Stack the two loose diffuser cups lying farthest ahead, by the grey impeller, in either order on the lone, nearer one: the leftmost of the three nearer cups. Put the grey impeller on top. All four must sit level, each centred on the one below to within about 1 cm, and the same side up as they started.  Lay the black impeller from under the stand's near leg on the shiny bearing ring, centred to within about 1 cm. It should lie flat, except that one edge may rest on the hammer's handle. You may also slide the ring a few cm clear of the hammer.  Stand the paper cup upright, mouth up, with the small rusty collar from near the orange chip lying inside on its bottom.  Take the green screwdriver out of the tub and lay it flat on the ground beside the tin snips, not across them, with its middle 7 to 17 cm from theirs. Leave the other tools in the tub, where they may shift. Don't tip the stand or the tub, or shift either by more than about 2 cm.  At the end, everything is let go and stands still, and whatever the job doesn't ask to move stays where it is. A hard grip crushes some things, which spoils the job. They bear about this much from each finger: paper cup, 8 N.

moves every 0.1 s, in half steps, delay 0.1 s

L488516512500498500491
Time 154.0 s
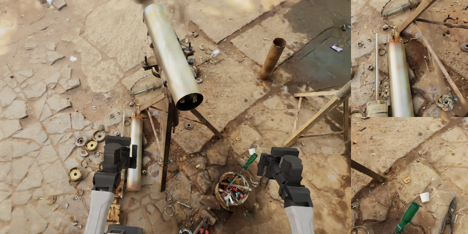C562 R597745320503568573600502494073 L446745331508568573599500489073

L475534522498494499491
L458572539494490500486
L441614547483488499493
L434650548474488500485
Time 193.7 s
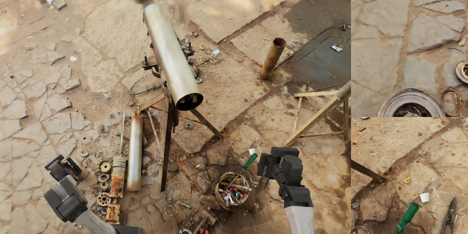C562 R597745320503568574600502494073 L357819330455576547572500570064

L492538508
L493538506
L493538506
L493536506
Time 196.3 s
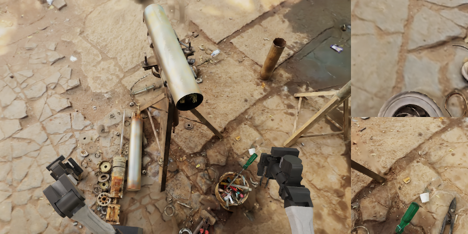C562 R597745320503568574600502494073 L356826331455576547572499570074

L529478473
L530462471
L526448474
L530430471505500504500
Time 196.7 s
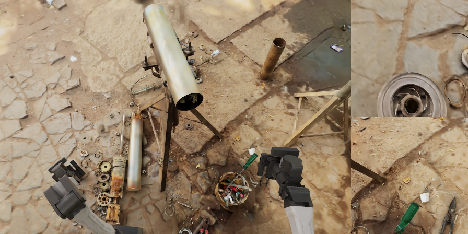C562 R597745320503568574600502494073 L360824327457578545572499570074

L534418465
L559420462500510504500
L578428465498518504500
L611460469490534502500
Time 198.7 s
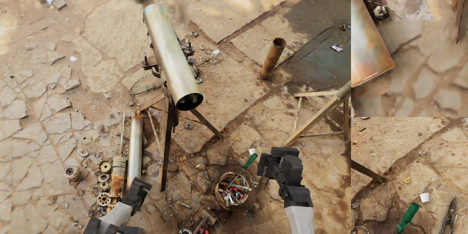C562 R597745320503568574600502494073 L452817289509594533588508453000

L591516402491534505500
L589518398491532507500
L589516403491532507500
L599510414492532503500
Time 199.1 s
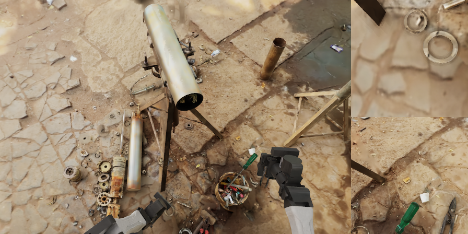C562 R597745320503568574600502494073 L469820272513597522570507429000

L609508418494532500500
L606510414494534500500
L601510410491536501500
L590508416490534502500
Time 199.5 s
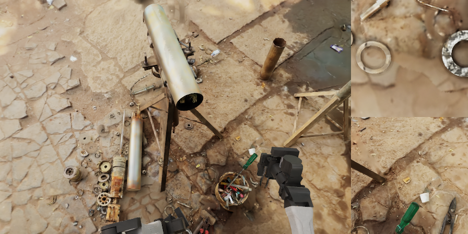C562 R597745320503568574600502494073 L489822257516598514547505412000

L580506423490532502500
L561504439491526501500
L544504451494520500500
L520502469496512500500
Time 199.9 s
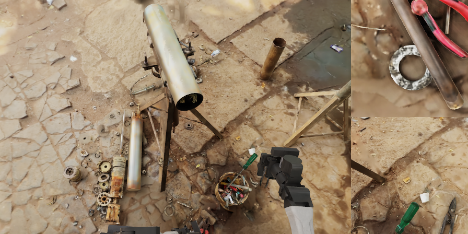C562 R597745320503568574600502494073 L501823247517598507534501406000

L506502481497508501500
L497500488
L498500490
L498500490
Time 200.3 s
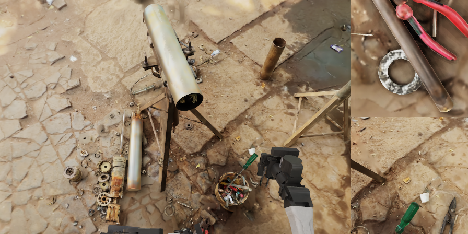C562 R597745320503568574600502494073 L502824246517598506532500405000

L498500490
L499500493
hold
hold
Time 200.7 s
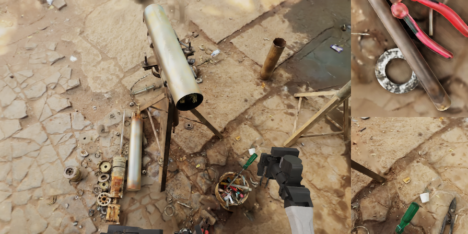C562 R597745320503568574600502494073 L502824245517598505531500405000

hold
L515520517
L530540532
L527536529
L531536539
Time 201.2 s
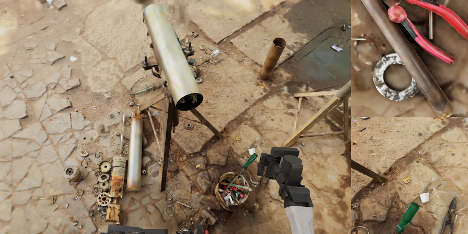C562 R597745320503568574600502494073 L504829247515599505529500404000

L538538544
L536534539
L525534534
L521534526
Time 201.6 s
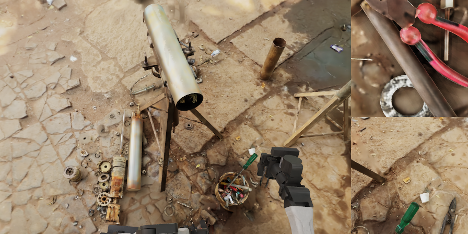C562 R597745320503568574600502494073 L509834251515599505529500404000

L520532524
L511528520
L507526514
L506518511
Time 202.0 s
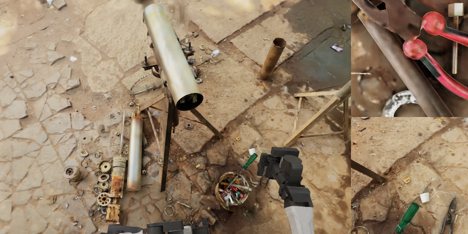C562 R597745320503568574600502494073 L511840253516599505528500404000

L504518510
L506516511
L506518511
L502518512
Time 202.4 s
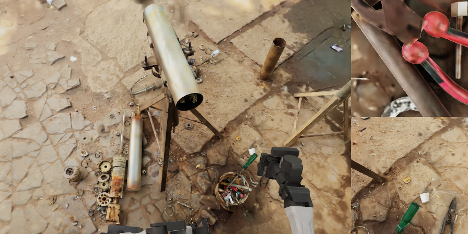C562 R597745320503568574600502494073 L511842253516599505528500404000

L502518512
L503518512
L504514510
L504508510501494498500
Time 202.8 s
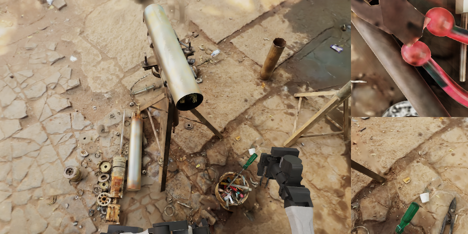C562 R597745320503568574600502494073 L511845253515599505528500404000

L504502510501494498500
L506502511502494496500
L504502510
L502502512
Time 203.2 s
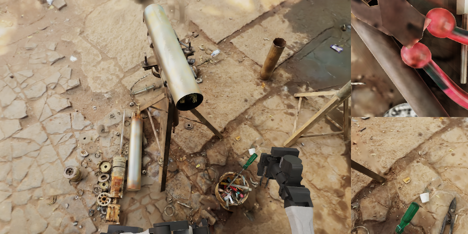C562 R597745320503568574600502494073 L511845253516599505528500404000

L498502510
L495502507
L495502502
L494502500
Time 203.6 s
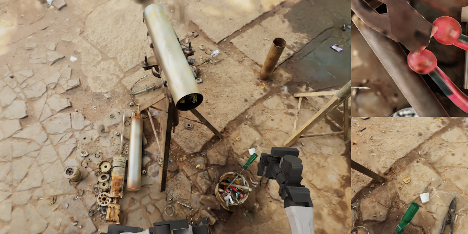C562 R597745320503568574600502494073 L512845254517598505529500404000

L494502500
L494502500
L494502500
L494502500
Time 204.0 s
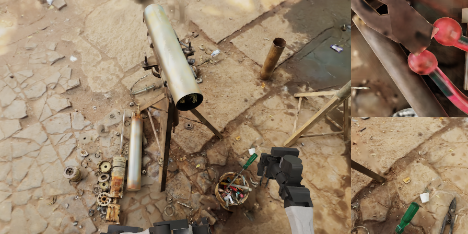C562 R597745320503568574600502494073 L512845254517598505530500405000

L496500500
hold
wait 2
L493500506
L486500512
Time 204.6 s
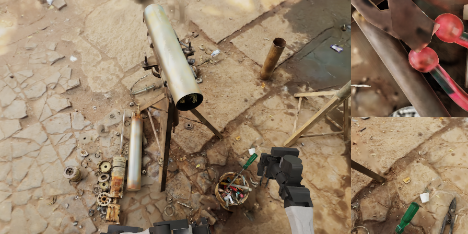C562 R597745320503568574600502494073 L511846254517598505530500405000

L482500516
L481498520
L474498526
L468498530505504504500
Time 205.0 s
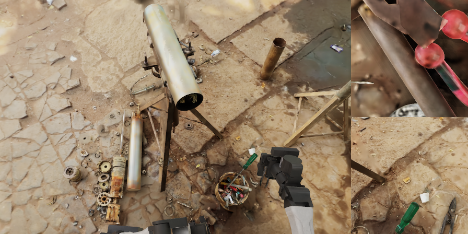C562 R597745320503568574600502494073 L511846255519598502532496405000

L469480526507504505500
L476462520508506506500
L487432514507506505500
L515404511506506496500
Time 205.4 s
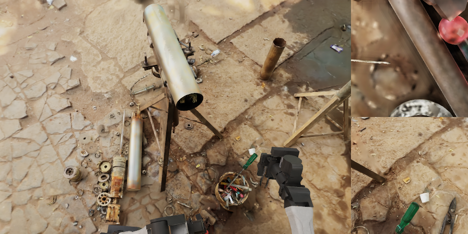C562 R597745320503568574600502494073 L504844257513599503532498405000

L529380512505504487500
L527370514505504487500
L521406511505504489500
L522448509503504488500
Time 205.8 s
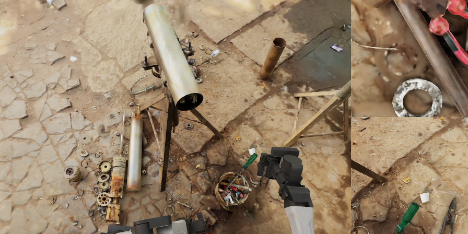C562 R597745320503568574600502494073 L504826258513599504531500405000

L519476506503504493500
L515482506502502494500
L516482504502502494500
L516482504502502494500
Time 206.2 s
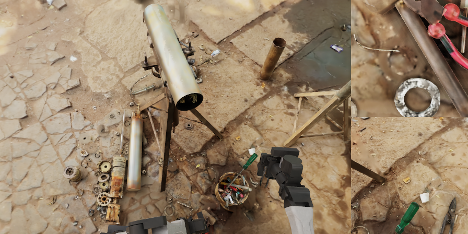C562 R597745320503568574600502494073 L505825258514599504531500405000

L517482505502502494500
L517484505500502494500
L516490504
L510494502
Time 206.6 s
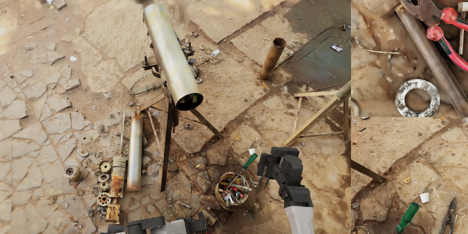C562 R597745320503568574600502494073 L506824258515599505530500405000

L504498500
hold
hold
L490496518502500494515
L480494537505500489515
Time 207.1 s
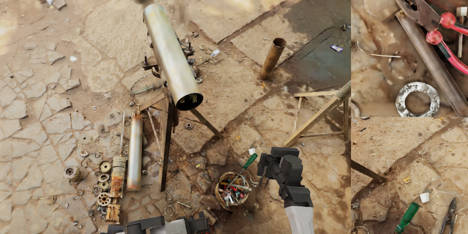C562 R597745320503568574600502494073 L507823259517598505530500405001

L455494570509500480528
L426498588509502480512
L408500600510506481522
L408498600511510479513
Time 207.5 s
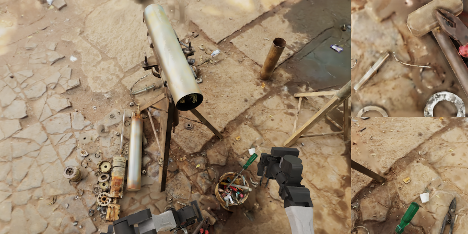C562 R597745320503568574600502494073 L502820273531594513536501407034

L414498596510514476522
L417498593511518474513
L420498588510520472522
L426498584510522472513
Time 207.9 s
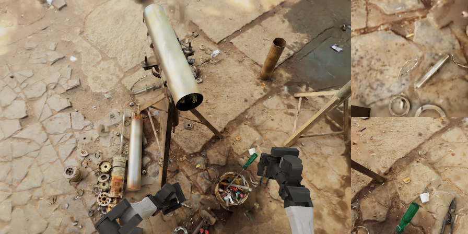C562 R597745320504568574600502494073 L489817295545587522540503408063

L433496580511524470508
L441496579512524466500
L450498587511524463500
L457496597513524460500
